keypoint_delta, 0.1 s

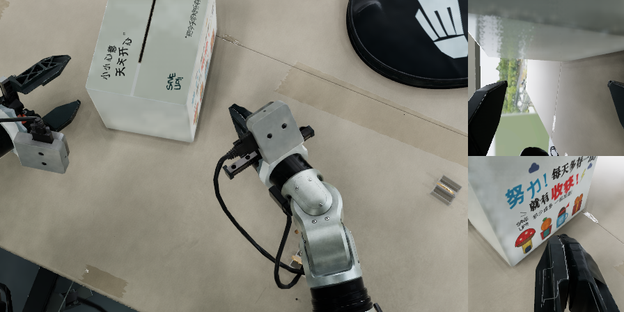R 3 849 306, -56 29 77, 81 3 58, 0. L -209 846 343, 67 27 70, -4 95 -32, 82. Camera 927, 0 96 28, 100 0 0

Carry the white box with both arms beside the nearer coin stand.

R493493508498496499497495500 L499498505497499507501497500
